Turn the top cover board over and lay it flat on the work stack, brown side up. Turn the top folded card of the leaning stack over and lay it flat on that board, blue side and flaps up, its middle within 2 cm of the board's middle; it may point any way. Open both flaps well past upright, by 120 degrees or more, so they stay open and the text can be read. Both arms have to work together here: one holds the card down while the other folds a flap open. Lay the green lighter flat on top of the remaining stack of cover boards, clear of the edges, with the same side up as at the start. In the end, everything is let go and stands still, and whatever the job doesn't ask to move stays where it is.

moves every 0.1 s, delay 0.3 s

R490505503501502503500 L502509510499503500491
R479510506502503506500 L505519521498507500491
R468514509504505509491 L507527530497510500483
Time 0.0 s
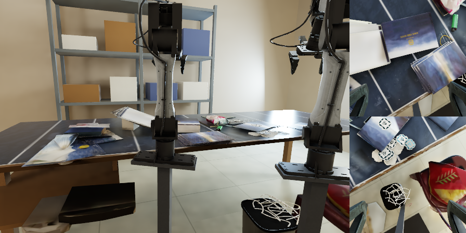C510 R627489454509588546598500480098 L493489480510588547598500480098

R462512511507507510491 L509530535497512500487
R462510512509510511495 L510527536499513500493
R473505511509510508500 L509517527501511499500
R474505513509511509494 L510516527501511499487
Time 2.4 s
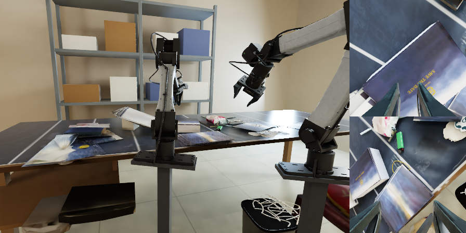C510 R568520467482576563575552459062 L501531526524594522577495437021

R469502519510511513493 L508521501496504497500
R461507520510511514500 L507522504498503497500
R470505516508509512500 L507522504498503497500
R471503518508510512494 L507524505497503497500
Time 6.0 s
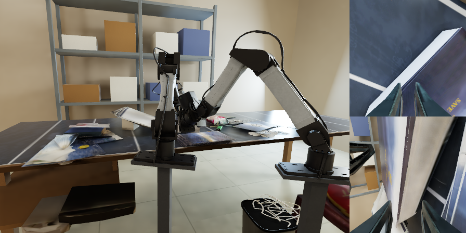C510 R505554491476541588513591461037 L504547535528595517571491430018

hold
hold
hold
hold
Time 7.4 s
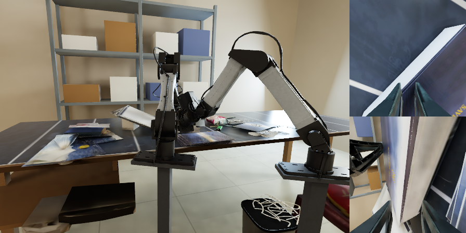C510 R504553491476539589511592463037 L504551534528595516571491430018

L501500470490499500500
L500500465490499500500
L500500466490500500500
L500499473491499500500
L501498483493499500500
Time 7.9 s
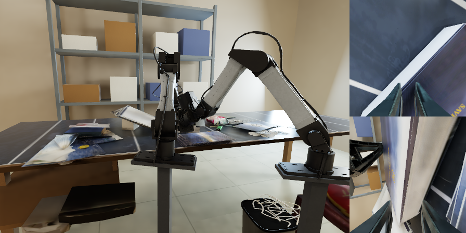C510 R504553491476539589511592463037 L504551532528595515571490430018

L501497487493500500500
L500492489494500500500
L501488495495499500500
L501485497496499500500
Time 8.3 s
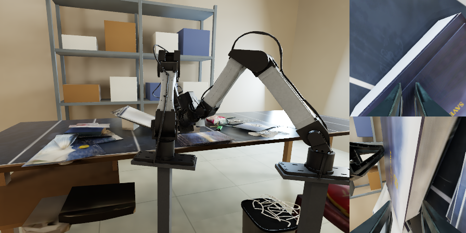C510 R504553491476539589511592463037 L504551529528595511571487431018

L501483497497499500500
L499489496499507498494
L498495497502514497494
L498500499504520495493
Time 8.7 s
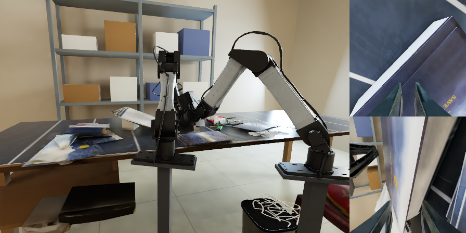C510 R504553491476539589511592463037 L504546530528595510571487431018

L498502501506524493500
L495500503508525492495
L494498505509526492500
L497500502509522493494
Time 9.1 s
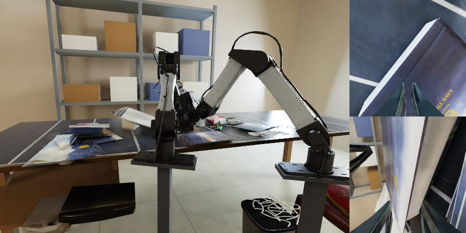C510 R504553491476539589511592463037 L505544530532594509559488420008

L500503500508518494500
L502507497507515495500
L501506499507513495500
L499499502507508496500
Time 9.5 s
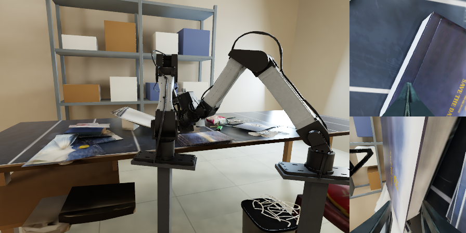C510 R504553491476539589511592463037 L503545531538592509542492410000

L498493503507505496500
L499492502505502497500
L499491500504501497500
L499489500503501497500
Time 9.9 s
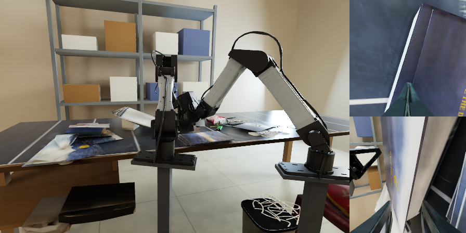C510 R504553491476539589511592463037 L504549530541591507531493405000

L499488499503500498500
L499487500503500498500
L499488500503500499500
L500490501
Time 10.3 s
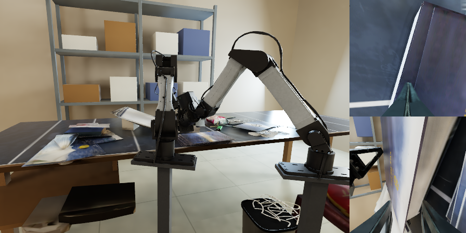C510 R504553491476539589511592463037 L504550531543590508530494405000

L500495500
hold
L500503498
L500503499
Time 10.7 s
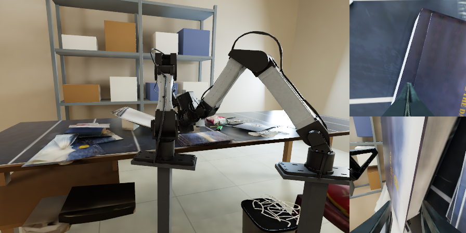C510 R504553491476539589511592463037 L503546531544589511529497404000

L500503499
hold
hold
hold
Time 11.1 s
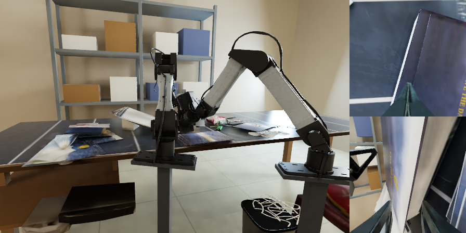C510 R504553491476539589511592463037 L504546531544589510529497404000

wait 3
L499502503500501500514
L498503506501502501508
L498506506501502501505
L498511505499501500500
L498518501497501500500
L499518501496500500500
L499519501496500500500
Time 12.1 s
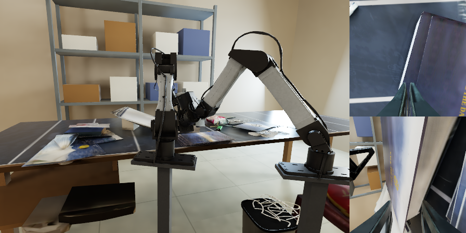C510 R504553491476539589511592463037 L503545532544589512528499404006

L499521501496500500500
L499519501496500500500
L499518501496500500500
L499516501497500500500
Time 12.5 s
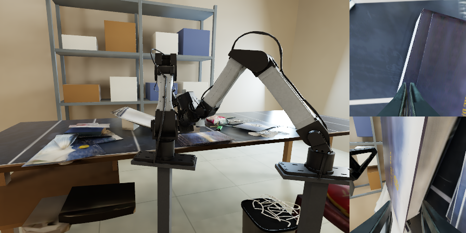C510 R504553491476539589511592463037 L503547532544589511528498404006

L499514501
L499512501
L499512501
L499512501
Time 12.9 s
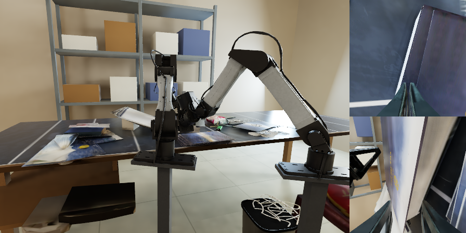C510 R504553491476539589511592463037 L503549531544589509528496404006

L499512501
L499511501
L499508501
L499503502
L499503501501501501500
L499503500502502501500
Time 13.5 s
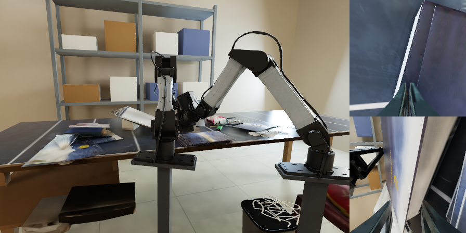C510 R504553491476539589511592463037 L503551531544589508528494404006

L499503498502503501507
L500503496501503501507
L500503496502503501509
L499503497502502502505
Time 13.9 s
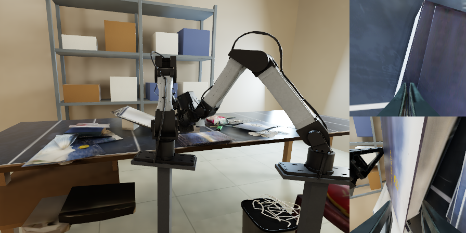C510 R504553491476539589511592463037 L504551531544589508527495404007

L499503496502502503507
L499503497502502503505
L499503496502502503507
L499503496502501503505
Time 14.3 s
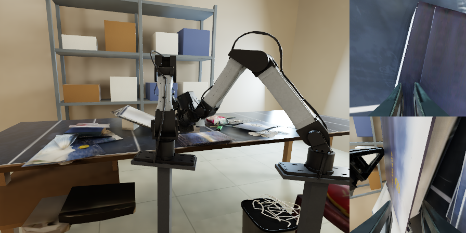C510 R504553491476539589511592463037 L504551530546589507525495403018

L499503496502501503507
L499503495501501503505
L499502496500501503505
L499502497500501504500
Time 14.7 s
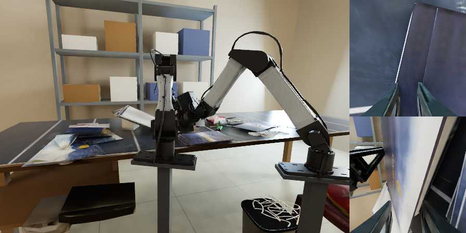C510 R504553491476539589511592463037 L504551530546588508524496403026

L498502497500501504500
L498502497500500504500
L498502497500500504500
L498502497500500504500
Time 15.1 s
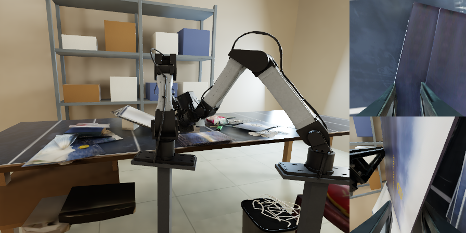C510 R504553491476539589511592463037 L504551529547588508524496403030

L498502497500500504500
L498502497500500504500
L498502497500500504500
L498502497500500504500
R503501502500500500493 L498499498501500504500
R506502503500500500493 L498496498502500504500
R505500502500500500486 L498489499503500504495
R505498502500500500489 L498482500505500504495
R504494502503500501483 L492478500505495503493
R504489502506500502489 L485473501504489502500
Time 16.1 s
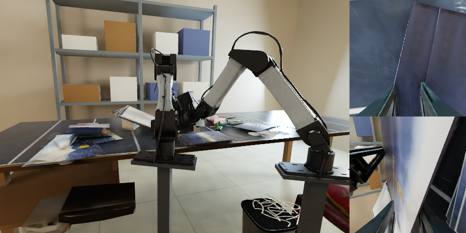C510 R504553491475539589511592462026 L504551529547588508524497403029

R503484503510500504485 L476466501504481502493
R503481503512500505489 L469459504504475501495
R504482502512500504493 L467455505504472500492
R506494497508500500500 L469455507505471500494
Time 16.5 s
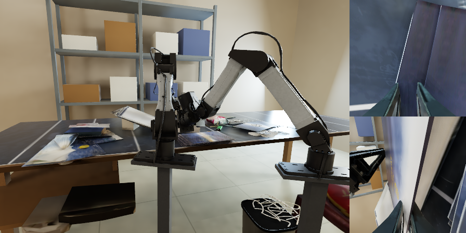C510 R504552492475536590509593465009 L502550530546588511528498404021

R507490494507499495500 L475464503505470500500
R508483493507499490500 L480473500505470501500
R512473490508499484498 L482478500506470502500
R516462488508499480499 L482477505508469504500
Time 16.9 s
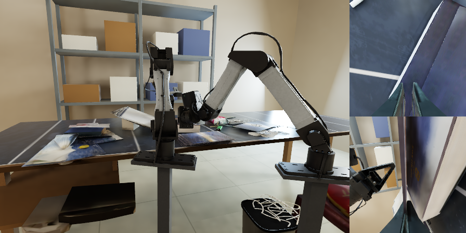C510 R504545493473523593502597476002 L492543531542588523551498414013

R518456483509499477499 L479477507509469504500
R518452481509499477499 L478476508510468505500
R522455476509501477499 L478475508510469505500
R526460471507502477498 L478476508510469505500
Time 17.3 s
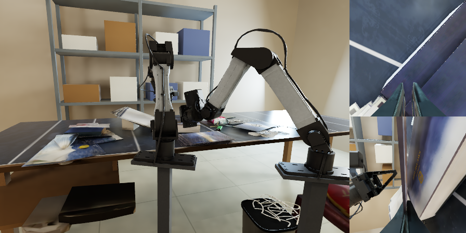C510 R507542491474523594516597481002 L488542529533589532572498431013

R524470476506503482499 L482475508510475504500
R526472475505503482499 L483476506510476504500
R528472474505504481498 L484476505510476504500
R526475477505503484499 L486476504509479504500
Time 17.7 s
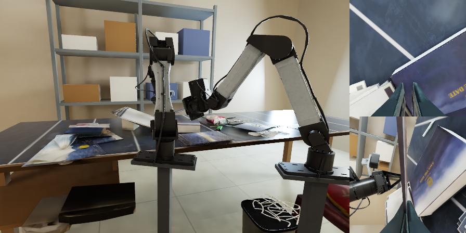C510 R513531483477521595537592488002 L483542529520589541588502452013

R524471477505503485499 L484475505510476504500
R525473478505504485498 L483475505510474505500
R521480483507500469498 L482475502510471505500
R515485489509495455499 L482474502511470505500
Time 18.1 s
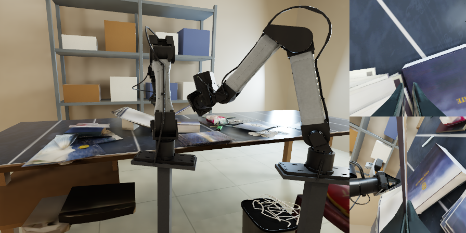C510 R519525476482521596551585491002 L478542530509589546596505471013

R510491496510491439498 L482474502511469505500
R508494497511489428498 L480474502512468505500
R506492497512487423499 L480474502512468506500
R506491497513486420498 L480474501511467506500
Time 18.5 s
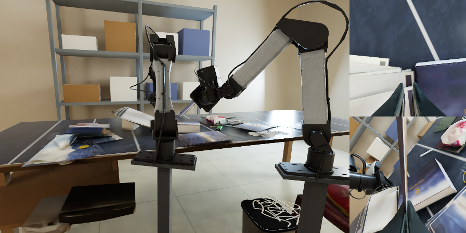C510 R523521472485520597575567498002 L473542529495588547600508495013

R505491497513485419499 L480473501511467506500
R505490497513485418499 L479474501511467506500
R505490497512486422499 L478474500511467506495
R504489498512487426499 L478477499510467506495
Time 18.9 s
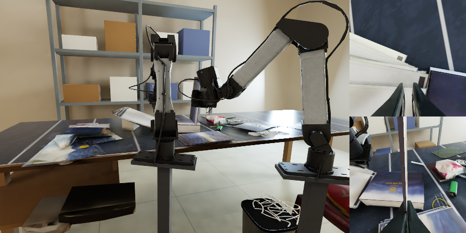C510 R523521472486521597598489517002 L468542529477586546596512526013

R509495490508490444499 L479483498508467506500
R513501482505494460498 L479488496506467506500
R519509473503497470498 L480490494505468506500
R523511468502499475499 L480488492505468506500
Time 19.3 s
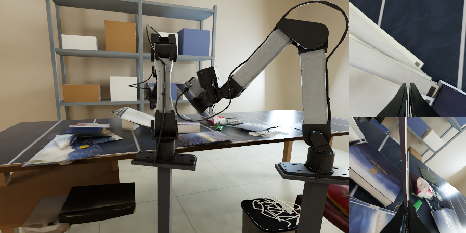C510 R523522472487522597567430525002 L463537529463582544586512550006

R519503477503501484499 L485487493505476506500
R518502483502501486499 L486489494506476507500
R516504487502501485499 L486492494506474508500
R515509490500499482499 L486495498507472510500
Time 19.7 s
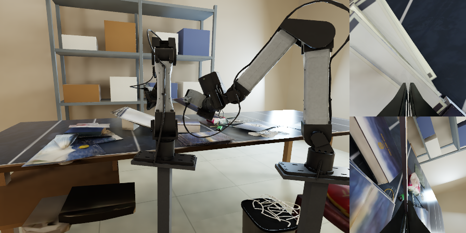C510 R527529464488526596536411529002 L458538530451580534569512572006

R511512493499498481499 L486497499508471511500
R508506497500499486498 L490495496506478511500
R507507498500499487498 L490492495506480511500
R507510498499498487498 L490490495506481511500
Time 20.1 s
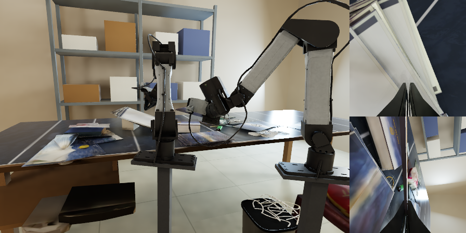C510 R531534460491529595518406530002 L454539530442578525551511586006

R507512498499498487498 L490489497506482511500
R506511498499499489498 L492490496505485510500
R505510498499499490498 L494491494503486510500
R505509498499499491498 L494490495503487510500
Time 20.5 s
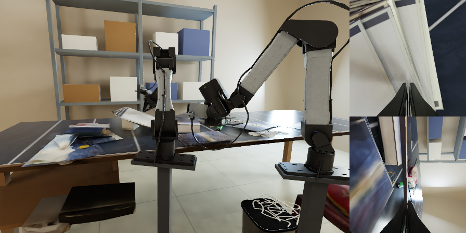C510 R532536459493531595504405531002 L452541531435574516534509594006

R505508499499499491498 L495490496504488510500
R504507499499499492498 L495490495503489509500
R504504499500499494498 L496489494501492509500
R503501499 L497488494501494508500
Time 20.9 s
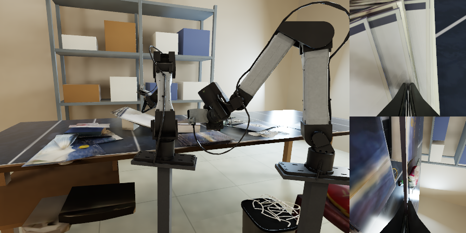C510 R532540459494534594493406533002 L450543532431571511521506597006

R502499500 L498489493500496507500
R502499500 L498489494499498507500
R502499500 L498489495499498507500
R502499499 L498489496500499507500
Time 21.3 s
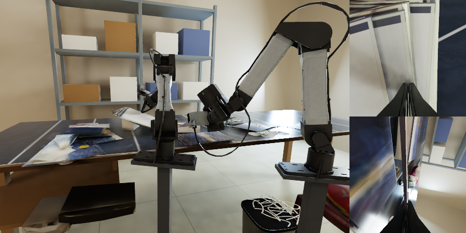C510 R533541459495535594487407534002 L449543532429570507515504599006

R501498500 L499490497500499506500
R500497500 L499492498500499505500
R500496501 L499494497500499503500
R500497500 L498495498
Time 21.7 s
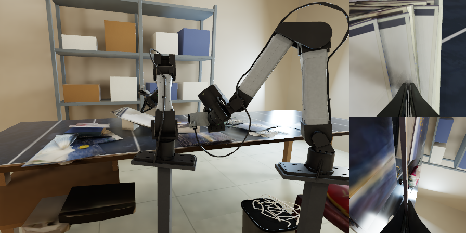C510 R533542458495535594485407534002 L449542531427568506513505599006

R501497501 L499497499
R501498500 L499497500
R501498500 L500498500
R500498500 L500498500
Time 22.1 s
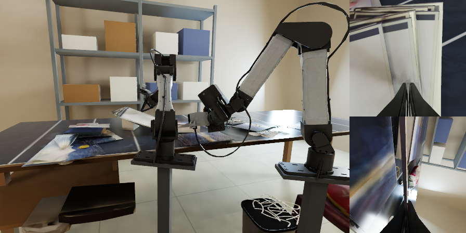C510 R533542459495535594486407534002 L449541530424565505512506599006

R500498500 L500498501
R500498500 L500498501
R500498500 L500498501
R500498500 L500498501
L500498501
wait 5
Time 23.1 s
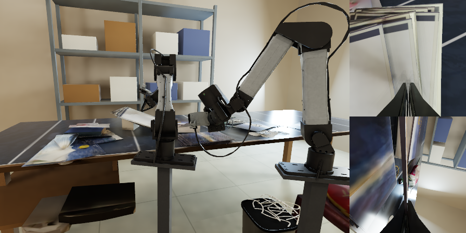C510 R534542459495534594487407533002 L449541530424565505512506599006

hold
R500508499
R501515498
R501524498
R501532497
R500532495497501501514
R500525494496501504512
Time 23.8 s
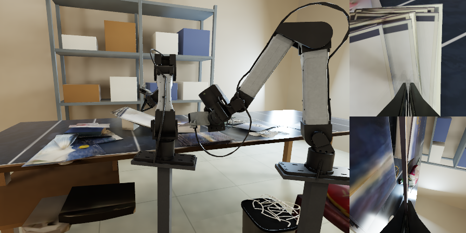C510 R534543458495533594488406533002 L449540530424565505512506599006

R500522492491503508514
R502527489486503509505
R501532490481502505505
R499531492480500502500
